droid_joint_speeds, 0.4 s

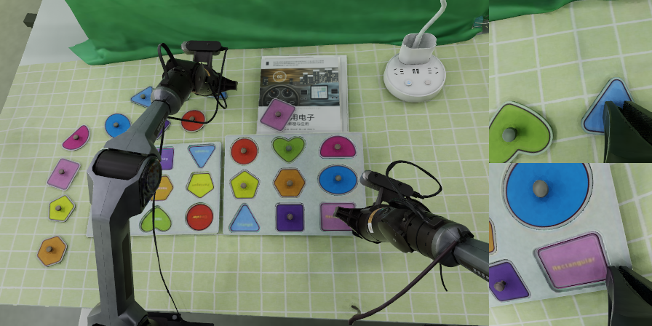R joints 38 89 -35 -3 23 58, 228 -130 22, 25 17 -95, -29 -93 -24, 5. L joints -10 136 -112 5 40 -5, 576 203 23, 49 -5 -87, -12 -99 -1, 12. Camera 1 -5 837, 41 13 -90, 6 -99 -12

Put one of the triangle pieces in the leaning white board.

[0.00, 0.00, 0.00, 0.00, 0.00, 0.00, 0.96, -0.01, -0.09, -0.09, -0.03, 0.15, 0.13, 0.93]
